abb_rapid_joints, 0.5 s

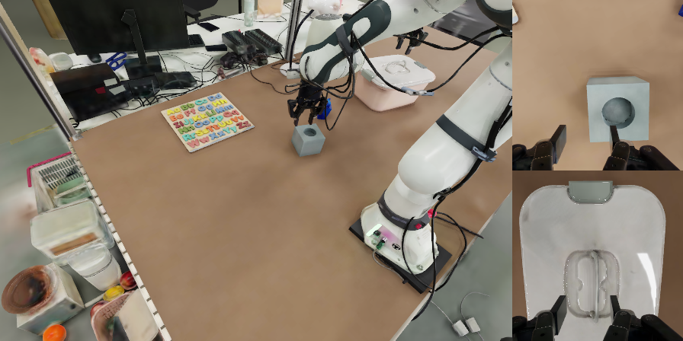R joints 22 10 21 -109 -4 120 -30, 440 -115 242, -2 1 -100, 97 -25 -2, 51. L joints -1 -6 -4 -150 1 143 19, 423 488 137, -2 1 -100, -42 -91 0, 52. Camera -56 1134 766, 48 -44 -76, -62 -78 6
T_ROB_R: MoveAbsJ [21.8,10.4,21.2,-108.8,-4.1,120.0,-29.7], vmax, fine, tool0;
T_ROB_R: g_MoveTo 50.7;
T_ROB_L: MoveAbsJ [-1.0,-6.1,-4.4,-149.7,1.1,142.6,19.1], vmax, fine, tool0;
T_ROB_L: g_MoveTo 51.6;

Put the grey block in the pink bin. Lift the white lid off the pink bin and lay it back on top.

T_ROB_R: MoveAbsJ [21.8,9.9,21.6,-109.1,-5.7,120.4,-28.0], vmax, fine, tool0;
T_ROB_R: g_MoveTo 49.7;
T_ROB_L: MoveAbsJ [-1.7,-6.5,-4.5,-150.3,0.7,143.7,18.9], vmax, fine, tool0;
T_ROB_L: g_MoveTo 52.0;
